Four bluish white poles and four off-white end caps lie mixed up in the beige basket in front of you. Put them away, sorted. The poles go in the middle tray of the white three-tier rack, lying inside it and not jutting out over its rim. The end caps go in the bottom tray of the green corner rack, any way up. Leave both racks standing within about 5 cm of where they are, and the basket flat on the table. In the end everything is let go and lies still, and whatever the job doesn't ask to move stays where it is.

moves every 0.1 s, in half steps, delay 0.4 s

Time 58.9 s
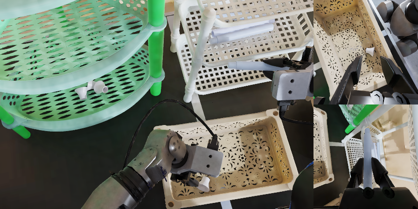C568 R556650331438553557501428569016e622630286 L526694283552584483471498404040e478649255

R492506543508484498490 L521546493490508502506
R489510561511474493490 L521560493490508502500
R486512567512468489490 L515558492495504503500
R488516565510472489490 L510552491
R491520560506476490490 L512548491
R494524549500486492490 L511538493
R492522541499490494490 L509530494
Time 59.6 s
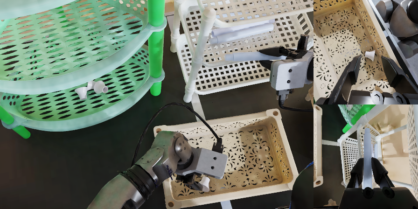C568 R554650340432552552492424565016e619632288 L530702282551583477469493405045e481653257

R495520528 L505518495500504502460
R497514521 L505510495500504500460
R499506511 L505504495500504500469
R494498501 L503504497500502500472
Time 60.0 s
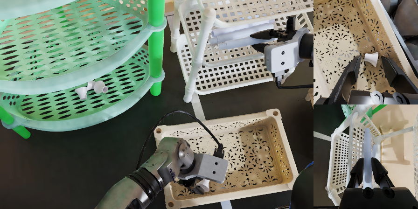C568 R552654349429554546482424562016e614635293 L531708281551583477469493405045e483656257

R493496498500498502515 L503502497500502500472
R493494496500498502515 L503502497500502500472
R493494496500498502512 L503502497
R493494496 L503502497
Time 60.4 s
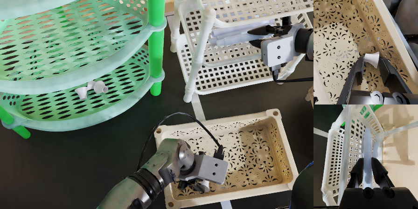C568 R553657352430555545481424562016e612636295 L531709281550583477468493405029e484657257

R495494497 L503502495
R495494497 L503504497
R495496497 L503504497
R495496497 L498488500
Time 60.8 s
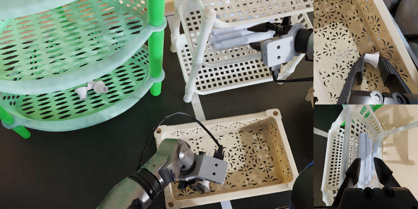C568 R553657352430555545481424562030e612636295 L531709281550583477468493405029e483656257

R495494497 L493474504502500501490
R498486484 L481452513509500504490
R501478471 L475434525514500505490
R504474460503502503500 L464434536521498509490
R503478456505504503500 L457440542525496510490
R500480459505504503500 L458450538525496510490
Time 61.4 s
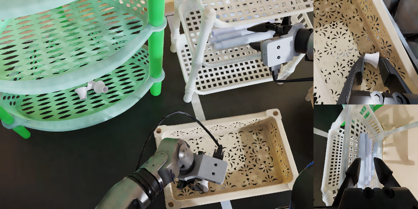C568 R553656352430555546481424562030e613636294 L529706282549585479468494405029e482654257

R502484450505504505500 L453456543528498512490
R506488443505506505500 L450460548533498514490
R506492449503504503500 L457470542528498512490
R500492451e521496476 L456470546530498513490
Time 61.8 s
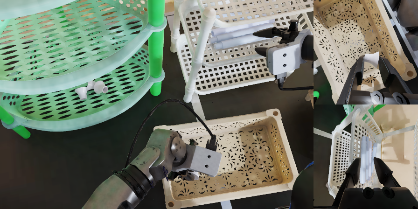C568 R554653346431553549482422560030e617633290 L521697288543590491471505404029e478648255

R504496450e520494474 L451468552533498516490
R506496459 L455474542529496515490
R500492477 L452472545531496515490
R496496493 L446468549533496516490
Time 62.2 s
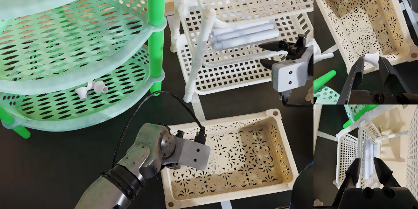C568 R556652337432551552485421559030e622631286 L514692294537593505471517406029e475643253

L455472540526496514490
L453470541529494515490
L446466547534494518490
L452470539527494516490
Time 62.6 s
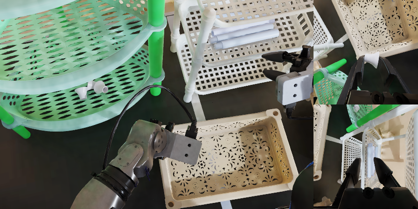C568 R556651332431551552485420558030e624630283 L505687302528594522471530409029e474639251

L453468541527496516490
L449466542529494517490
L452466539527494516490
L457468534526494514490
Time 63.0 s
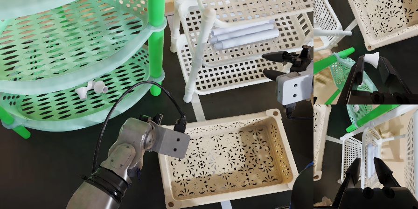C568 R556651332431551552485420558030e624630283 L498683308518591537470541414028e473636249

L462472530522496513490
L460472529522494513490
L468476527519496512490
L476480519514496507490
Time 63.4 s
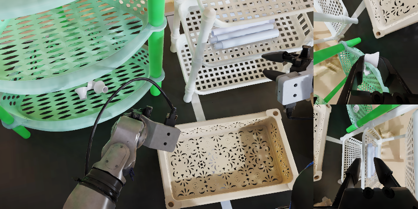C568 R556651332431551552485420559030e624631283 L491679313511586549468550420028e473635248

L479484516510496508490
L479484514510496506490
L477482516510496508490
L477482516512498507490
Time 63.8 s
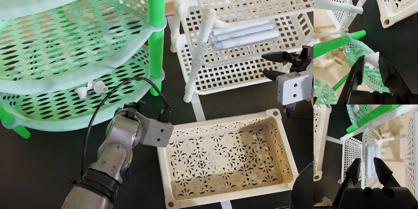C568 R556651332431551552485420559030e624631283 L487676317505581558466556424028e473634248

L477482516512498507490
L479480516512498507490
L482484511507496504490
L487486507505496503490
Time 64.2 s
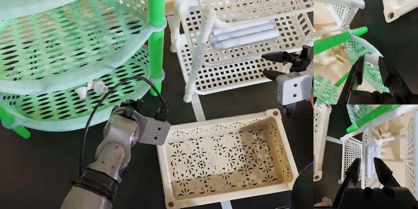C568 R556651332431551552485420559030e624631283 L485675318503579561465558426028e473634248

L489488507
L491488506
L491488506
L491488506
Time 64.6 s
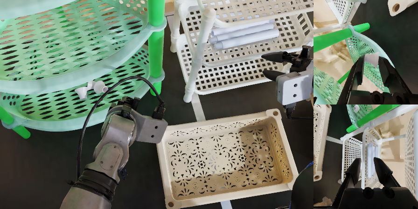C568 R556651332431551552485420559030e624631283 L483674319501578563464559428028e473634248

L491488506
L491488506
L491488506
L491488506
L491488506
L491488506
L493490504
L495492503
L495492503
L495492503
L495492503
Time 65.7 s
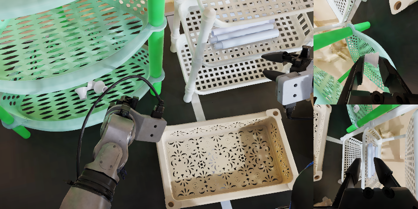C568 R556651332431551552485420559030e624631283 L482674320500577564465560428028e473634248

L495492503
L495492503
L495492503
L494494501
L494494501
L496494501
L497496503
L497496503
L496496501
L499496502
L497496503
L496496501
L496496501
L499496502
L499496502
L487506528507500504490
L475518554513498509490
L475518548510498508490
L469520547506498509490
L465516556506498507490
L472516553505500503490
L473530546499498502490
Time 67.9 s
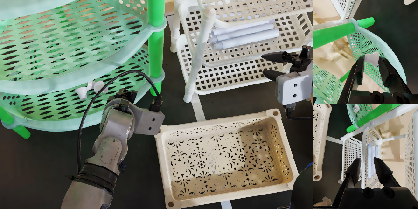C568 R556651332431551552485420559030e624631283 L480675327498573568464563431028e474637252

L483540548494500500490
L493548547491500496490
L490550534489498497490
L495544520489498497490
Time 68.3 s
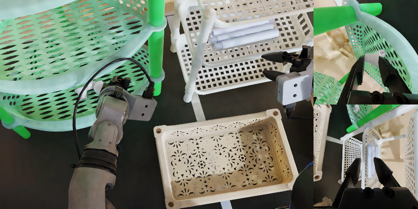C568 R556651332431551552485420559030e624631283 L476678335496571570463564433028e478641260

L498534515491500498490
L498522509494500500490
L500514506
L501506504
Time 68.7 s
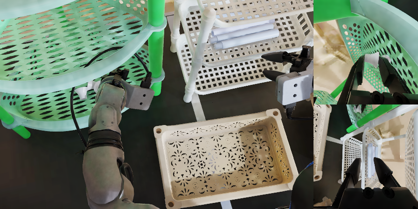C568 R556651332431551552485420559030e624631283 L476686343498575566465562430028e484643269

L503500503
L503496505500502500516
L503496503500502500516
L503496503500502502514
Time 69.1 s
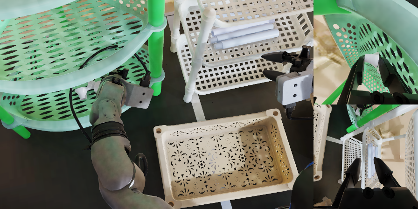C568 R556651332431551552485420559030e624631283 L476690344498577564466560427028e487643273

L505494503
L503496503
hold
hold
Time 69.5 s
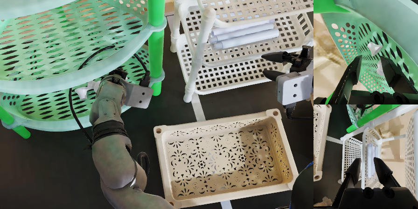C568 R556651332431551552485420559030e624631283 L476690344498577564466560427043e488643273

L503492495
L505486488
L510472475
L515458469
